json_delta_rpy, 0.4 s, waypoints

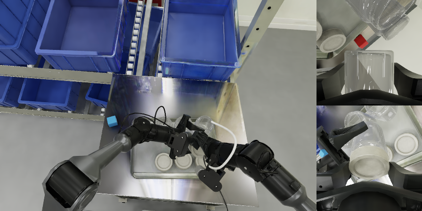R 260 -74 196, 32 34 -88, -44 -77 -46, 72. L 310 -68 138, 7 -89 -46, 76 -25 60, 74. Camera 73 58 819, 48 3 -88, 7 -100 1

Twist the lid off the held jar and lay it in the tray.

{"right": {"position": {"x": -15.4, "y": -4.3, "z": 14.2}, "rotation": {"roll": -0.1, "pitch": 1.0, "yaw": -0.3}, "grip": 0.67}, "left": {"position": {"x": 14.7, "y": 1.6, "z": -1.2}, "rotation": {"roll": 0.0, "pitch": 0.0, "yaw": 3.9}, "grip": 0.67}}
